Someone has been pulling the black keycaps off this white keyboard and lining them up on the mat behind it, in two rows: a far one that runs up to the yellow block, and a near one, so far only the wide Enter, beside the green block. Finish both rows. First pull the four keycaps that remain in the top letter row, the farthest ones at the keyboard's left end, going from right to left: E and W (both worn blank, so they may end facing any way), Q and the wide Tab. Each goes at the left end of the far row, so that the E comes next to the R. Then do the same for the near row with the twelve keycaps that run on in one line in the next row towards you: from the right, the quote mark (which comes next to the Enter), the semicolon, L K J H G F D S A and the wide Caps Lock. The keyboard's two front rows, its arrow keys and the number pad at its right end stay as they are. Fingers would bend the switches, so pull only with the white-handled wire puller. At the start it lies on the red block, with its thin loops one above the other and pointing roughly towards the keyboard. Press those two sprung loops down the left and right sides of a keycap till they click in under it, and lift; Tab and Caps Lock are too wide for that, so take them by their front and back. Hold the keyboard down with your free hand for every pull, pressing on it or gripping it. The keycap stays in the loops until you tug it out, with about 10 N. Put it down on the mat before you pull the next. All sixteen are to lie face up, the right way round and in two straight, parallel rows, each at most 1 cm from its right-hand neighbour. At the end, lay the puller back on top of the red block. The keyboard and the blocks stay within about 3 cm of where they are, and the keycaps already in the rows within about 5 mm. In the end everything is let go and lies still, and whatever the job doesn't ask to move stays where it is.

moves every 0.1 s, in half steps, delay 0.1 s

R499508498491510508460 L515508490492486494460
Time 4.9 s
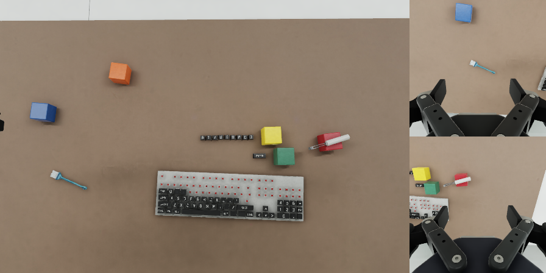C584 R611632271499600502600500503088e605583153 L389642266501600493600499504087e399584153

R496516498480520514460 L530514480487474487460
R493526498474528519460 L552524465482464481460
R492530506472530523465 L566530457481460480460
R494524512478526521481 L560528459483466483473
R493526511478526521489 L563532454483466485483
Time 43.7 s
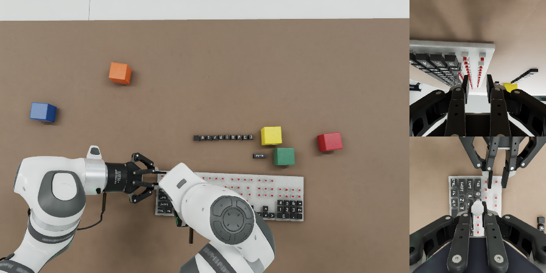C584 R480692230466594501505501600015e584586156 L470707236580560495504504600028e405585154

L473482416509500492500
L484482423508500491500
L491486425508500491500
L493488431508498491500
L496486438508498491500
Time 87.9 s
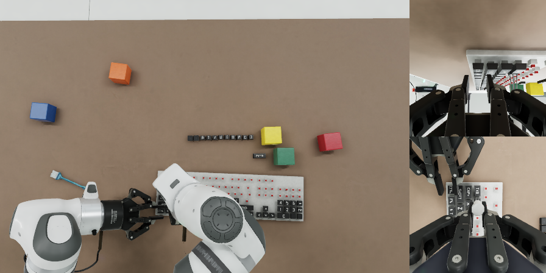C584 R476696230465594502505500600015e582588160 L469709215582558496505500600028e406582139

R500508500 L501522504
R497502500 L501520504
R496498501 L501518507
R496498501 L501516507
R496498501 L501514507
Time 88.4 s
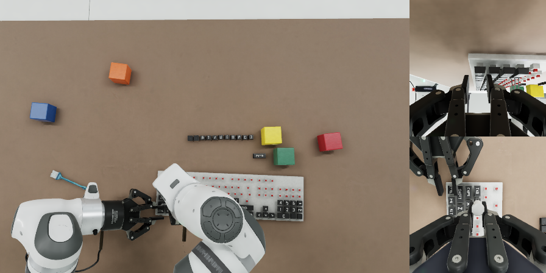C584 R476696230465594502505500600015e582588160 L469710215582557496504502600028e406582140

R496498501 L501514507
R496498501 L501514507
R496498501 L501514507
R496498501 L499514506
R497498500 L499512506
L498512504
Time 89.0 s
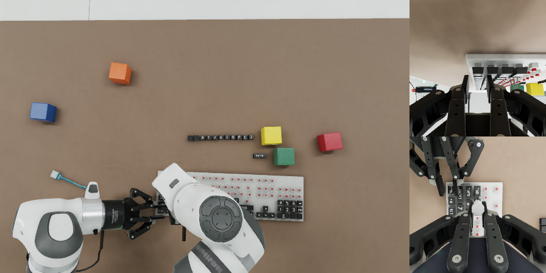C584 R476696230465594502505500600015e582588160 L470710215582557496505499600028e406582141

L498512504
L498512501
L498512501
L497512500
L497512500
L497512500
L497512500
L497512500
L496512498
R500476500 L497512497
R500454500 L497512497
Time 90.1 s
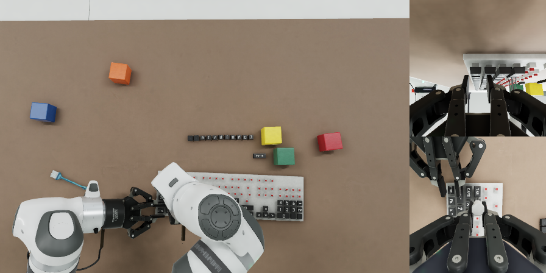C584 R476696230465594501504501600015e582588160 L470710216582557496505499600028e406582142

R500440500 L497512497
R502432499 L497512497
R505434496 L497512497
R508446494 L497512497
R511464494 L497490497
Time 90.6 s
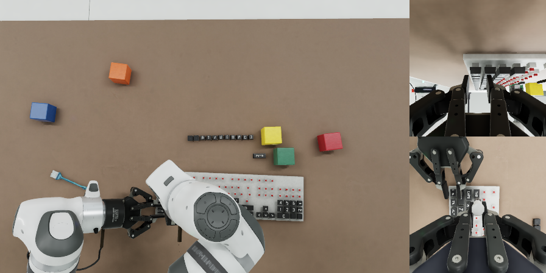C584 R475688231465594501504501600015e582587159 L470710216582557496505499600028e406582142

R511480494 L496468498
R511488494 L474460509498500501514
R509492495 L450450520498500501514
R509490495 L454442545497500500513
R509490495 L470434561
